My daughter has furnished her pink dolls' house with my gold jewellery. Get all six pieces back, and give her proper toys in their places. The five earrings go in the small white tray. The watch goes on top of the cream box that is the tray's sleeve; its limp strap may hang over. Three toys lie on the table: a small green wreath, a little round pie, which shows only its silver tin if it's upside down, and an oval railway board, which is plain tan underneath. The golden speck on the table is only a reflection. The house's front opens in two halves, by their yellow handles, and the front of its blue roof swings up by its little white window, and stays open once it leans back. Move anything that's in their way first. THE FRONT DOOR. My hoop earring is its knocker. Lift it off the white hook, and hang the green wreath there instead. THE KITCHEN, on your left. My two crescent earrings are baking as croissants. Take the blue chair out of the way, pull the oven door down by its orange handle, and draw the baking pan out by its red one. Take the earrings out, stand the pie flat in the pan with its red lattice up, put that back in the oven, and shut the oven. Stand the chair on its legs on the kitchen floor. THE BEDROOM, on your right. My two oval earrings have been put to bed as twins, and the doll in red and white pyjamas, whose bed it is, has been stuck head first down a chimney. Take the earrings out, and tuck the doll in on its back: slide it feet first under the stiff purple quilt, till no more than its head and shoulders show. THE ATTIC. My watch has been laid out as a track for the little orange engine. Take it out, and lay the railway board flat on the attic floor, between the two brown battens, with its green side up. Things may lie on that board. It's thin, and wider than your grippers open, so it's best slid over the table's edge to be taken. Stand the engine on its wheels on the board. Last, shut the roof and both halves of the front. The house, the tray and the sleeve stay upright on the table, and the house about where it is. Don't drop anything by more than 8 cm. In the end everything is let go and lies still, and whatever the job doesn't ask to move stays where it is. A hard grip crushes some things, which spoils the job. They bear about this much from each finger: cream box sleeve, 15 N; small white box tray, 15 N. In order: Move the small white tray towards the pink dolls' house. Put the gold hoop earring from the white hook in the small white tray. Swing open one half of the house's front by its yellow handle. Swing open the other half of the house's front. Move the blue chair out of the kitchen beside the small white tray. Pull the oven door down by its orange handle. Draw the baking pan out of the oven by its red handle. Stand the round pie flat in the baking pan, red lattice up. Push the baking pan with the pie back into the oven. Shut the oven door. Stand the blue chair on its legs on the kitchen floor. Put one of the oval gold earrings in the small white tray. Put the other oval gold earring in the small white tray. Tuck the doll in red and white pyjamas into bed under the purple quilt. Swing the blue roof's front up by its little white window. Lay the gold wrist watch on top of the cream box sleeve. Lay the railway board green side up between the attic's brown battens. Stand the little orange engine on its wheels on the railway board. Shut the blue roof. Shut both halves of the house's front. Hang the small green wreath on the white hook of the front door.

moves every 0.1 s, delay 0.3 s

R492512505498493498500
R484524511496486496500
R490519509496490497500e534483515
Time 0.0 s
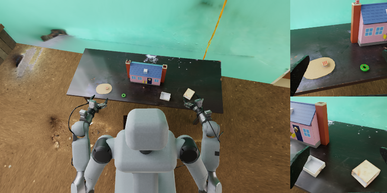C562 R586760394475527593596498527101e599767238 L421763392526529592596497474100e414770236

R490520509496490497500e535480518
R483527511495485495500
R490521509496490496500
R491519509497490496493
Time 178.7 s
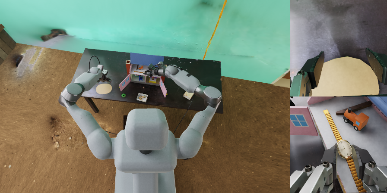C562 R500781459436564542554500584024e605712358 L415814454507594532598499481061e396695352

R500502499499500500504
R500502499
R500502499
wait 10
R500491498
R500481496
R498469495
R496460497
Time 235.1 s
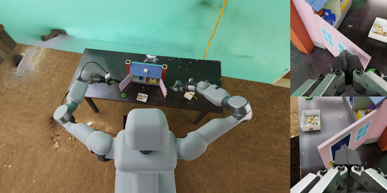C562 R549786423424557531537499593000e628689331 L450787438578558523528500404000e380729332

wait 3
R489501497500503500500 L510500496500497500500
R479501495500506501500 L521500492501494499500
R471499492500507502500 L529502487500494499500
R472499495500507501500 L530502487500494499500
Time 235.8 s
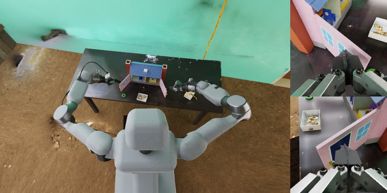C562 R548787424425558533539499592000e628690332 L451787438578558526531500405000e379729330

R471499497500508501500 L531500491500494498500
R470498501500509502500e501507502 L531501493500493498500
R470498503500509502500e499509505 L531501498500492499500
R472499507501509502500 L530500500500491499500
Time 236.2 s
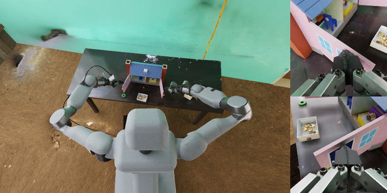C562 R536787424430556543552499585000e628690332 L462787435575556536543501410000e376730324

R474500510501509501500 L529500504500491498500e505516499
R476501512500510501500 L530501506500492498500e507518503
R479501515500511502500 L528501511500491498500
R481502517501511502500e489512516 L525501514501490499500
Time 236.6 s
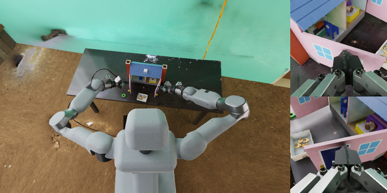C562 R528787428435554553563499578000e626692335 L471787437570555546555501416000e376733323

R486503520501511501500e489514516 L521502517501489499500
R489503520501511501500 L518503516500490498500
R493502513501507501500 L512502510500494499500
R497502511501506501500 L508503509500495499500
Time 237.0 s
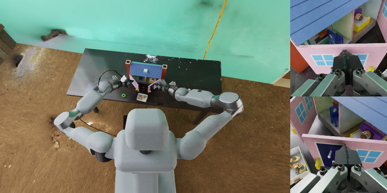C562 R521788437444553564575500566000e622694342 L480788443562553557567501426000e380739325

R500502514501507500500 L506503512500494499500
R499502512500506500500 L505503510500495499500
R500501510500505500500 L503503509500495500500
R501501509501504500500 L502503508500495500500e503499507
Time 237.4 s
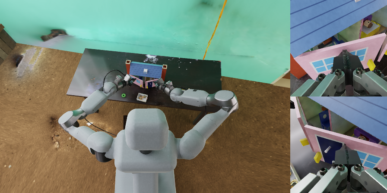C562 R520788442451551571582499557000e618697346 L484788448557552563574500433000e383742328

R501501509501504501500e498508503 L503502507500496499500e503497507
R502501508500504501500e499508502 L502502506
R502502508500503500500 L501502507500498500500
R502501508501503500500 L501501507500497500500
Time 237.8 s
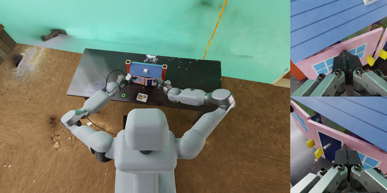C562 R519789446455550574585500552000e616698349 L485789451553552567579500438000e385744331

R502501506 L501501505
R502501502 L501501502
R502500501 L500501502e500497503
R502500501 L500501502e500497503
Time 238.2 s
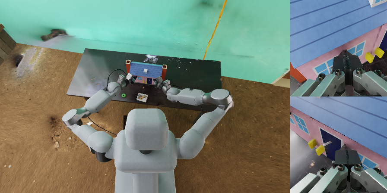C562 R520789448457550576587500549000e615700350 L485789453551552569580500440000e386744332

R502500501 L500500502
R502500501 L500500502
R502500501 L500500502
R501500501 L500500502
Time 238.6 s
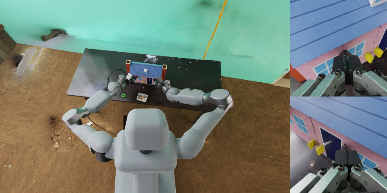C562 R520789448457550576587500549000e617700348 L485789453551552568580500440000e385742331

L500500502
L500500502
L500500502
R509493490 L492496491499500501500
R516486479 L483492480498500502500
R515483471 L478489473497500503500
R505488478 L488492482
R508491478499499500514e518501479 L490503484496501503516
R514490473500500500514e523503471 L485514480492501506516
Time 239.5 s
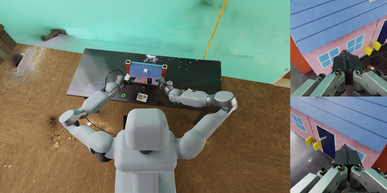C562 R526785443459550576588499548000e621699343 L479787447550555567580500441000e382740328

R517487470500501500512 L480517478490501507513e490480496
R507491477 L489510485493501504500e493480500
R508491478500499501513 L488511486494501505513
R514490474500499500512 L485516481492501507512
